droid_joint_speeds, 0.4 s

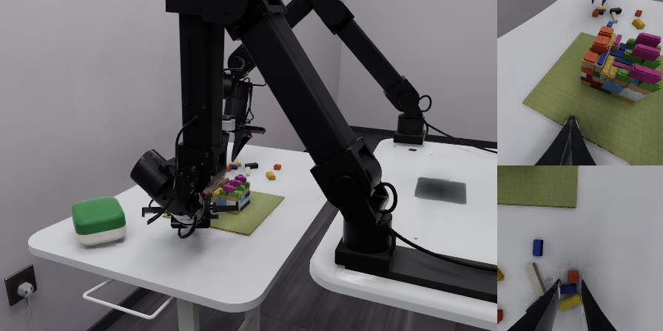R joints 14 131 91 -43 -22 -79, 419 -142 38, -1 39 -92, 100 4 1, 25. L joints -3 123 39 29 47 47, 346 155 16, 33 -75 -57, -91 -42 1, 0. Camera -72 841 409, 38 -86 -34, -91 -40 0

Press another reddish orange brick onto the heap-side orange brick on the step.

[-0.04, 0.02, 0.02, -0.02, -0.01, -0.05, 0.72, 0.00, 0.00, 0.00, 0.00, 0.00, 0.00, 1.00]
